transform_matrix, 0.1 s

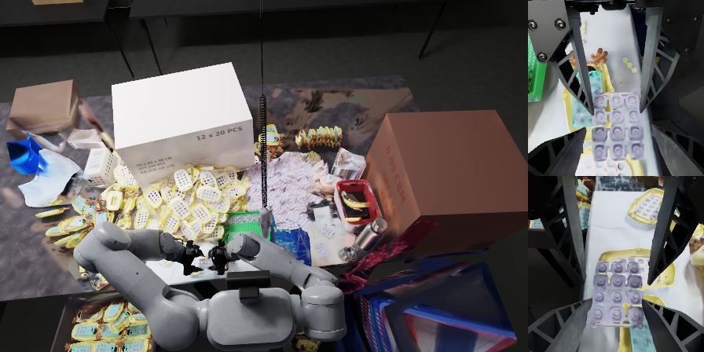R 275 187 82, -1 67 -74, 100 1 -1, 43. L 274 221 85, -2 -49 -87, -100 1 1, 56. Camera -126 -27 1407, 53 -3 -85, -5 -100 0
right matrix: -0.001 1.000 -0.008 0.275 0.739 0.007 0.673 0.187 0.673 -0.005 -0.739 0.082; gripper: 0.043
left matrix: -0.004 -1.000 -0.018 0.274 -0.869 0.013 -0.495 0.221 0.495 0.014 -0.869 0.085; gripper: 0.056

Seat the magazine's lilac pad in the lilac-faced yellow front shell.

right matrix: 0.000 1.000 -0.007 0.275 0.739 0.005 0.674 0.187 0.674 -0.005 -0.739 0.082; gripper: 0.036
left matrix: -0.001 -1.000 -0.022 0.274 -0.872 0.012 -0.490 0.221 0.490 0.019 -0.871 0.083; gripper: 0.050
